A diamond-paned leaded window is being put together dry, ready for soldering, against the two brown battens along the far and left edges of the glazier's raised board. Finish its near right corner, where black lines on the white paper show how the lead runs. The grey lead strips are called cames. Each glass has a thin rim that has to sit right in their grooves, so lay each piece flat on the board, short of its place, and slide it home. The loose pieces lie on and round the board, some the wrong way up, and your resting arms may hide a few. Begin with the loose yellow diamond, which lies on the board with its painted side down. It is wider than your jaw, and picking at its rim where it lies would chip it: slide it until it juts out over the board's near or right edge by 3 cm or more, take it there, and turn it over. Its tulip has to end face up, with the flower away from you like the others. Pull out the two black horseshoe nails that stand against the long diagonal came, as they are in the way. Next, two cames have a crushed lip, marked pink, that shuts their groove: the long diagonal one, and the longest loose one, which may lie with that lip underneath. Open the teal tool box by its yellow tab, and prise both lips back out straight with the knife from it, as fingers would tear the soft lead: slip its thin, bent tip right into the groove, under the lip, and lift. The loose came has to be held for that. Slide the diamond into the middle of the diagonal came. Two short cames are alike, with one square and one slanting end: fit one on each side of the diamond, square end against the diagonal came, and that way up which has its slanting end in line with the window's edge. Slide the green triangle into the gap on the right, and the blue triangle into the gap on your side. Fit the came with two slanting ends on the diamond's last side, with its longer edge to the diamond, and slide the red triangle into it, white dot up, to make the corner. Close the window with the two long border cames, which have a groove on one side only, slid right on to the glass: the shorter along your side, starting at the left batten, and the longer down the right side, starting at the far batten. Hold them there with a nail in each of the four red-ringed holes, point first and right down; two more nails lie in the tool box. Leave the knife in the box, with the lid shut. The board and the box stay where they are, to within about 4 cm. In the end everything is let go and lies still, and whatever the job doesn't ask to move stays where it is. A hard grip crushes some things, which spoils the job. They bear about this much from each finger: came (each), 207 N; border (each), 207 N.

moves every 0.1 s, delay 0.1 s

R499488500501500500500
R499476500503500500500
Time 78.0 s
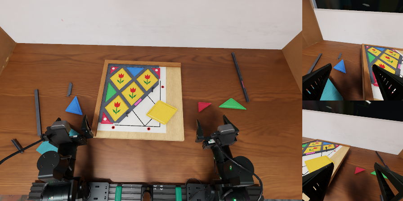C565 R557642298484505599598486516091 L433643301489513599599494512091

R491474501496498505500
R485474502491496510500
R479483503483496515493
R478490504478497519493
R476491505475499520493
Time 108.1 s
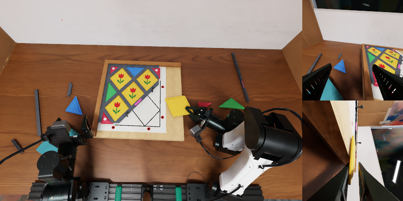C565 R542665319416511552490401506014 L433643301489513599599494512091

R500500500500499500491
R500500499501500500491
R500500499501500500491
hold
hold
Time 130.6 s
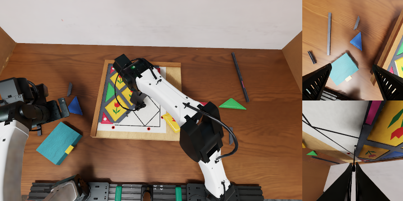C565 R507652341534584542419503558007 L413646307485591540593499537091

R499496502
hold
hold
hold
hold
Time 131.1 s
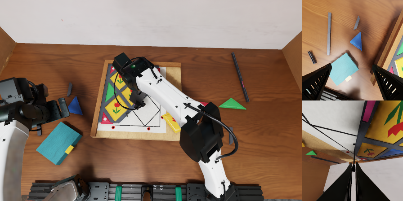C565 R506651341533584543419502559007 L413646307485591540593499537091

hold
R501496500501501501500
R502491500501501503500
R512488494497506508500
R522487489493512513500
R532491485489518519500
R534497481486521524500
R534506476484522526500
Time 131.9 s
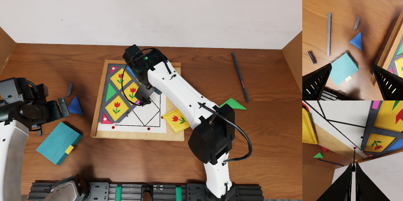C565 R515645339528590534426497568007 L413646307485591540593499537091

R532512471483522527500
R530515470483522528500
R528515469484522530500
R526513471486522531500
R524511473488522532500
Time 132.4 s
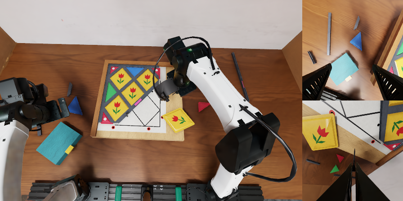C565 R536646329502599513456489589007 L413646307485591540593499537091

R522510473489521533500
R521509474491521533500
R520508474492521534500
R519507475494521534500
R519507477496521534500
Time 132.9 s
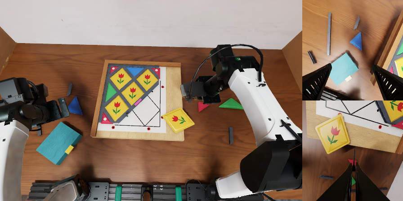C565 R551647321473596511487485598007 L413646307485591540593499537091

R518507478498520534500
R514521481499518532500
R511534483501515530500
R507551484501513528500
R505559484501511525500
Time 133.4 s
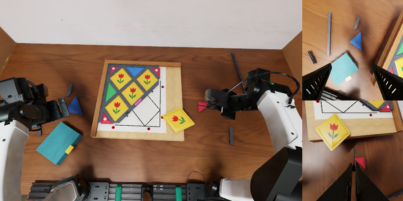C565 R564655315448582525521483596007 L413646307485591540593499537091

R502560484499509524500
R500561483496508523500
R495552485493505521500
R490542488490502518500
R488525491493501514500
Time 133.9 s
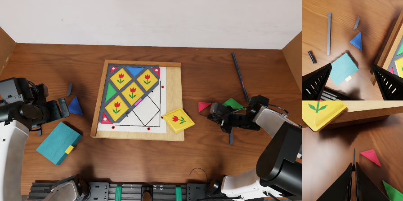C565 R569677311437570533536489593007 L413646307485591540593499537091

R490514494496501510500
R492511496497501509500
R492518495494501510500
R493517496495501509500
R494511498497501508500
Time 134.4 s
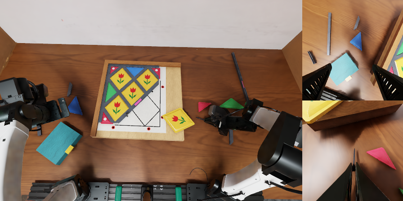C565 R568683309432568528536498593007 L413646307485591540593499537091

R495504500499501506500
R495504500500501506500
R495505499499501506500
R495505499499501506500
R496504498499501505500
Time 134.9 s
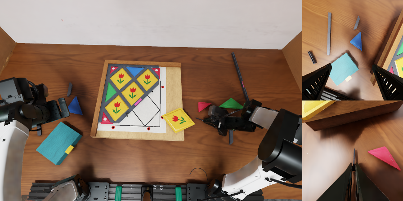C565 R567684309431567527537500593007 L413646307485591540593499537091

R497502499500501503500
R498501499
R498501497
R498502496
R498502496
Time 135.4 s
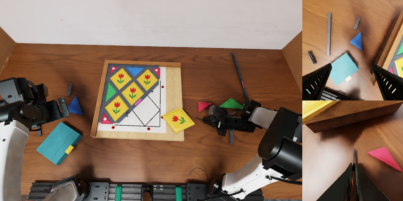C565 R567684310429564528537500593007 L413646307485591540593499537091

R498502496
R499502497
R499501498
hold
hold
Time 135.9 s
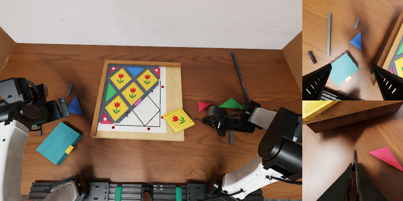C565 R566685309429564528537501593007 L413646307485591540593499537091

hold
hold
R500500500500500500521
R501500500500500500521
R501492501503500498512
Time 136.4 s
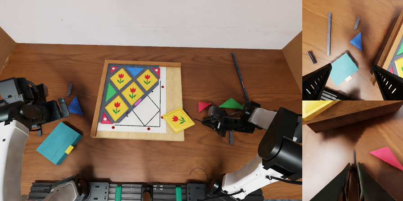C565 R566685309428564528537501593021 L413646307485591540593499537091

R501483501506500496500
R501474501509500494500
R503468504512500493500
R502477503509500494500
R501488502504500497500
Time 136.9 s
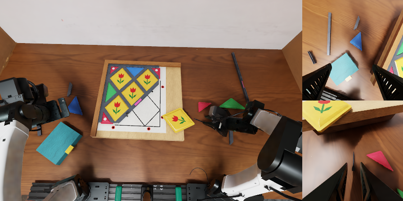C565 R566678309431565533537492593027 L413646307485591540593499537091

R500486501505500496500
R500477502507499494500
R493460503507495490500
R485449504504491488500
R478441509502486484500
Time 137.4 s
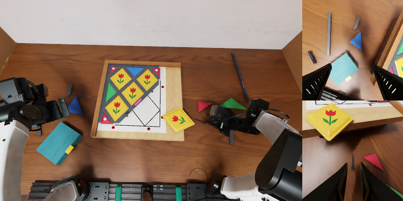C565 R564671308434566534535487593027 L413646307485591540593499537091

R476438514502483480500
R465455515502478474500
R456474514502473469500
R449489510502471466500
R449496510503471464500
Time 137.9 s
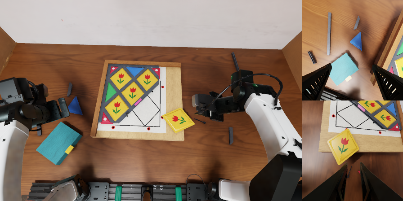C565 R546652311444582513498483599027 L413646307485591540593499537091

R449501509506471463500
R449500510510471462500
R449497510514471463500
R448495511518470464500
R446494510521470466500
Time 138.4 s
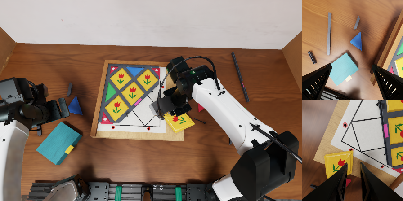C565 R519653312481598501447489584027 L413646307485591540593499537091

R445493509524470468500
R444491508527469471500
R443489507529468473500
R442489505531468474500
R440490504533468476500
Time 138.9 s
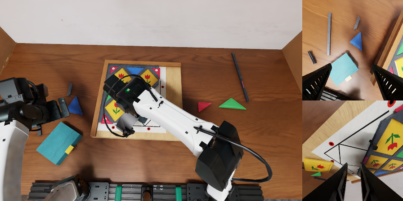C565 R491653310510596525414495551027 L413646307485591540593499537091

R463489506525478482500
R484486510517488489500
R498483514511495494500
R499484513509498497500
R498486510507498498500
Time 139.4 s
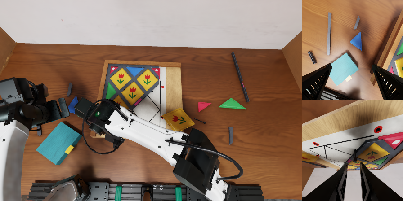C565 R479654308517587546404503529027 L413646307485591540593499537091

R498488508506499499500
R498491506504499499500
R499495503
R499498501
hold
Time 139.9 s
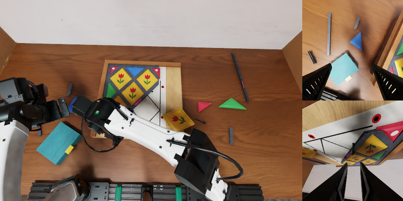C565 R478650311516584551404501528027 L413646307485591540593499537091

R500502499
R500502499
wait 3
R500507500
R501513500
R503516500
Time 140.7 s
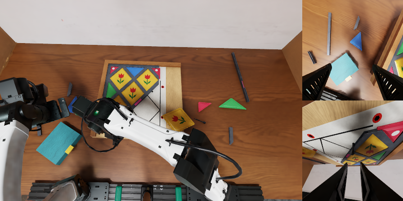C565 R478651311516584552404501528027 L413646307485591540593499537091

R505519499
R505518499
R505517499
R506515499
R506515499
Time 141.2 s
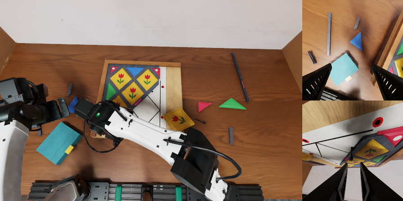C565 R477655311516584552404501528027 L413646307485591540593499537091

R505516499
R506517499
R506515499
R506513499
R505511499
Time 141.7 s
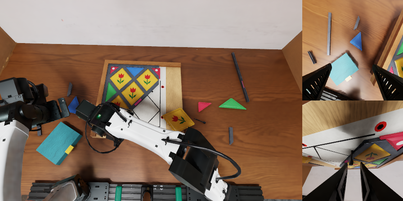C565 R478657311516584552404501528027 L413646307485591540593499537091

R505510499
R505510499
R505509499
R505507499
R503504500
R502502500
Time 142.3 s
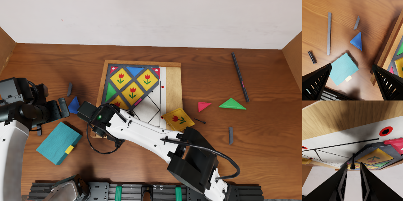C565 R478659311517584551404503528027 L413646307485591540593499537091

hold
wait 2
R500500500500500500495
R500500500500500500495
R500500500500500500493
R500500500500500500493
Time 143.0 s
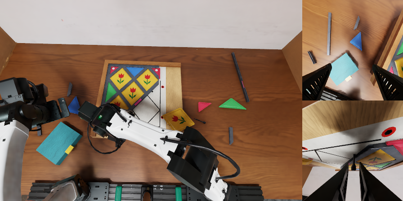C565 R479660311517584551404503528022 L413646307485591540593499537091

R500500500500500500493
R500500500500500500493
R500499500500500500494
R500500500500500500495
R500499500500500500495
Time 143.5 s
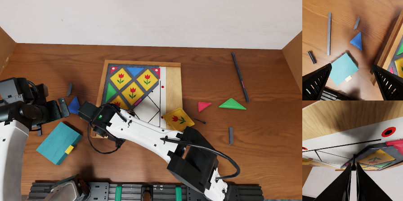C565 R479660311517584551404503528010 L413646307485591540593499537091

R500500500500500500495
R500499500500500500495
R500495500500500500507
R500491500
R500487501
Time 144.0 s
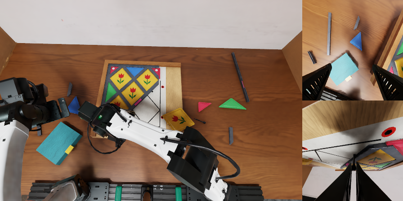C565 R479660311517584551404503528009 L413646307485591540593499537091

R499483501
R499479501
R499477502
R500476502
R500475502
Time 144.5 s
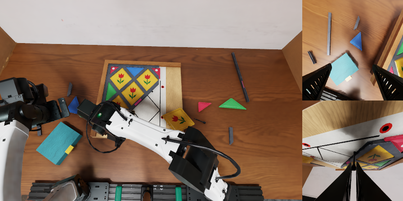C565 R479657311517585550404503528009 L413646307485591540593499537091

R500478502503500501500
R499481503503500502500
R499483503503500502500
R499483503503500502500
R499483503503500502500
R499483503503500502500
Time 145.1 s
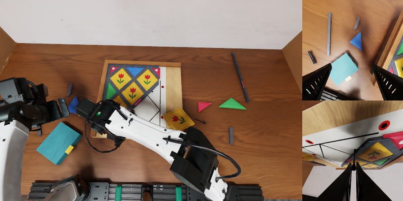C565 R479656311518585549404504528009 L413646307485591540593499537091

R499485503503500502500
R499487503503500502500
R499489502503500502500
R500491501
R500495500
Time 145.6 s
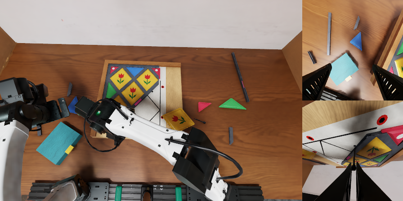C565 R479653311517584551404503528009 L413646307485591540593499537091

hold
R500502499
R500502499
R500502499
R500502499
R500502499
R500502499
R500502499
R500502499
R500502499
R500502499
R500502499
R500502499
R500502499
R501497499500500501500
R502492499500500502500
R520488499495509507500
R537485499490518513500
R554489499485529520500
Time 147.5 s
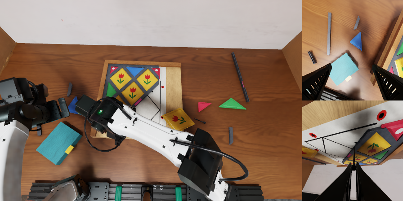C565 R482649311517585550405501531009 L413646307485591540593499537091

R560495497483535524500
R560503490481537527500
R557507485481538529500
R554507482482538531500
R550506482485538533500
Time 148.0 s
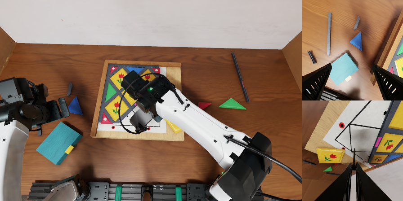C565 R512647311510596526431488571009 L413646307485591540593499537091

R548505480488537535500
R546504479490536535500
R543503477493535536500
R541503477495535537500
R540502476497534537500
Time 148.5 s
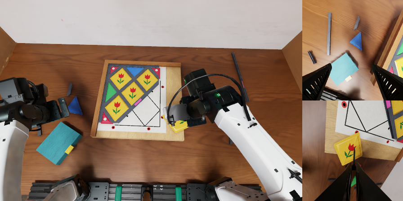C565 R539648304483596521484476596009 L413646307485591540593499537091

R538501477500533537500
R535500477505531537500
R533499478508530537500
R524512482510524533500
R515526488511517529500
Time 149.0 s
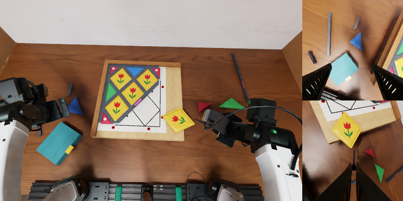C565 R562651293464583542545476586009 L413646307485591540593499537091

R507543490510511523500
R504552492510508519500
R501553492508506518500
R499551492505506519500
R494541494499503520500
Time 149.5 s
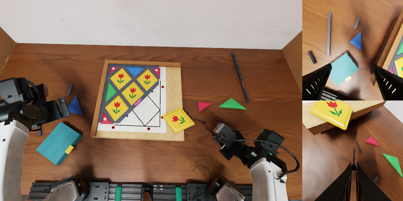C565 R570672289459569560567478571009 L413646307485591540593499537091

R490532495495501520500
R491515499498499515500
R493504501501500510500
R496502503502500509500
R497507504499501511500
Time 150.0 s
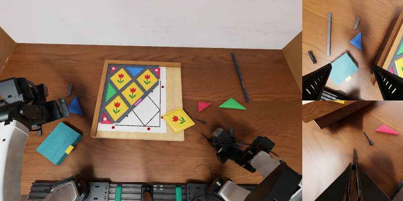C565 R569684287449566555570495571009 L413646307485591540593499537091

R497506504499501510500
R500499506502501506500
R501498504502501503500
R501499504502501503500
R501499504502501503500
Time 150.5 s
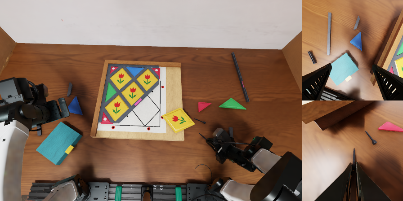C565 R568685287445564554571501571009 L413646307485591540593499537091

R501498504502501503500
R501499503
R501499503
R501499502
R501499502
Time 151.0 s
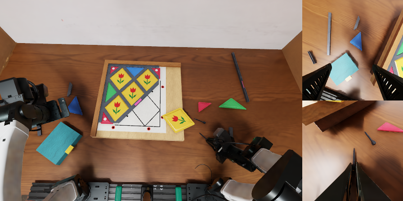C565 R568685287444562555571502570009 L413646307485591540593499537091

R501499501
hold
hold
R500497500500500500514
R499496499
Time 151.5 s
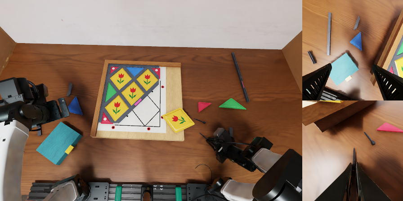C565 R568685288444562555571502570012 L413646307485591540593499537091

R499496498500500500496
R499497499501500499493
R500497499501500499511
R499497499501499500514
R499498499500499500506
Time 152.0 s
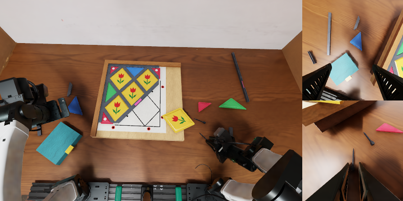C565 R568685288444562555571502570024 L413646307485591540593499537091

R499498500
R500498501
hold
R500492501504500496500
R501484502508500491500
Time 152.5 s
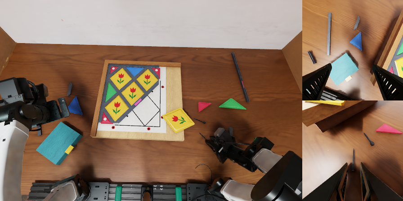C565 R568684288445562556571500570027 L413646307485591540593499537091

R500479501510500488500
R495482497508500490500
R493493494503500495500
R493502493
R500504505493503503500
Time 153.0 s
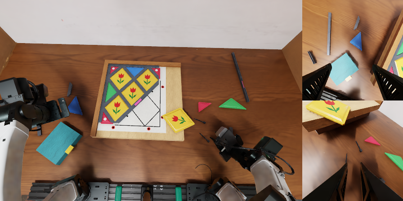C565 R571674290455561566569477569027 L413646307485591540593499537091

R507501517490505503500
R516495529488507503500
R516496524490507502500
R517500524490509502500
R518504527489509502500
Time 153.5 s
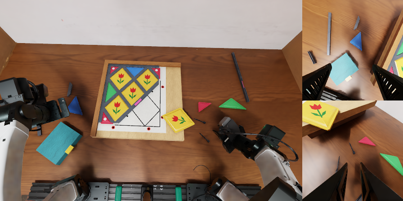C565 R574672298456565562572484568027 L413646307485591540593499537091

R522503535489510502500
R517504525491508501500
R517505525491509501500
R519505529490509501500
R523504536490510501500
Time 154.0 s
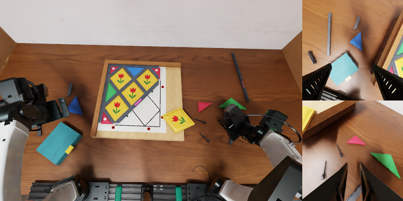C565 R582671310461570559578491562027 L413646307485591540593499537091

R517505526492509501500
R515506524491509501500
R517506528490510501500
R522505536490511500500
R516507525492509500500
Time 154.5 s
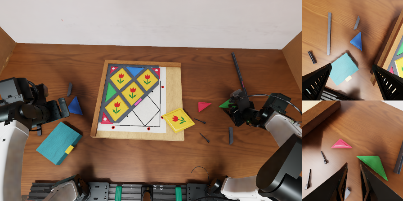C565 R590669322466574558583495555027 L413646307485591540593499537091

R515508524492509500505
R517508528491510501505
R521507536491511500500
R515508526493510500500
R515508525493510500500
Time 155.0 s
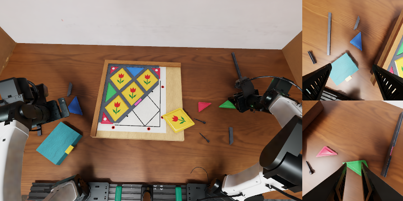C565 R598668334472578556588499547031 L413646307485591540593499537091

R517508529493511500500
R522507537493512500500
R515509526493510500500
R515510526494510500500
R516510529493511500500
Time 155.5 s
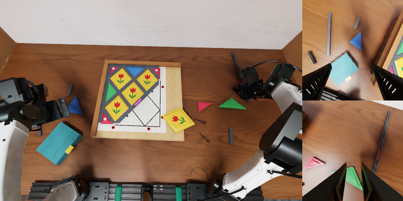C565 R605667346478581555593501537031 L413646307485591540593499537091

R520509536494512499500
R514510526494510499500
R515510526495511499500
R517510530495512500500
R520510535495512499500
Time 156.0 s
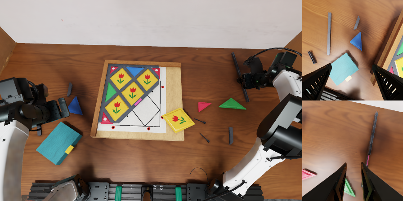C565 R612666358485583554597501526031 L413646307485591540593499537091

R514513527495510500500
R512513523495510499500
R510512520496509499500
R510512520497508499500
R508514517496507500500
